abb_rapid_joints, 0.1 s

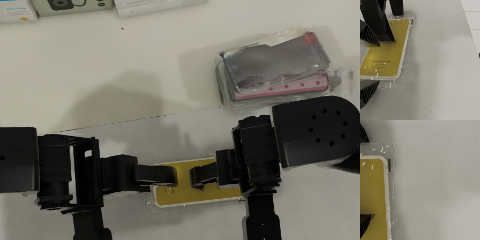R joints -34 -37 75 -100 58 -24 69, 268 -68 -8, 1 9 -100, 3 100 9, 94. L joints -35 49 -69 -101 -59 -38 -31, 276 51 35, -2 -57 -82, 3 82 -57, 52. Camera 156 34 889, 25 -4 -97, -15 -99 0
T_ROB_R: MoveAbsJ [-34.4,-36.8,74.6,-100.3,58.2,-24.1,69.4], vmax, fine, tool0;
T_ROB_R: g_MoveTo 94.4;
T_ROB_L: MoveAbsJ [-34.6,49.4,-69.4,-100.6,-58.6,-37.7,-30.6], vmax, fine, tool0;
T_ROB_L: g_MoveTo 52.2;

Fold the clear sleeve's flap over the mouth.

T_ROB_R: MoveAbsJ [-34.4,-37.0,74.6,-100.4,58.2,-24.0,69.4], vmax, fine, tool0;
T_ROB_L: g_MoveTo 51.0;
